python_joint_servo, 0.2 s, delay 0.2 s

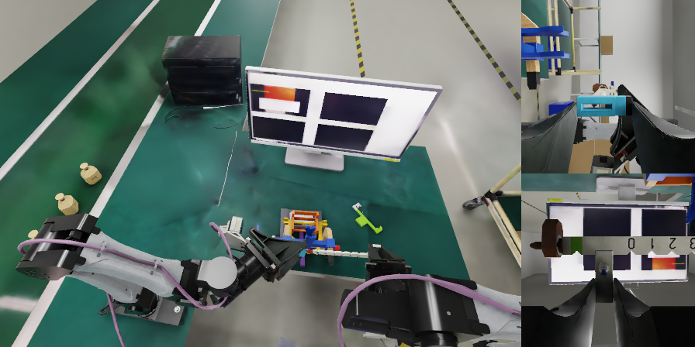R joints 92 94 93 -84 46 -95, 138 -114 284, 72 7 -69, -10 100 0, 16. L joints -86 73 30 42 -47 -90, 125 46 258, 77 -63 -1, 0 -2 100, 51. Camera -141 80 869, 60 11 -79, 18 -98 0
right.servo_j([1.602, 1.641, 1.618, -1.474, 0.804, -1.666])
right.gripper.move(0.016)
left.servo_j([-1.500, 1.282, 0.530, 0.734, -0.816, -1.571])
left.gripper.move(0.051)

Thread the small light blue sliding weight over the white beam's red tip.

right.gripper.move(0.000)
left.servo_j([-1.499, 1.324, 0.567, 0.731, -0.815, -1.572])
left.gripper.move(0.008)
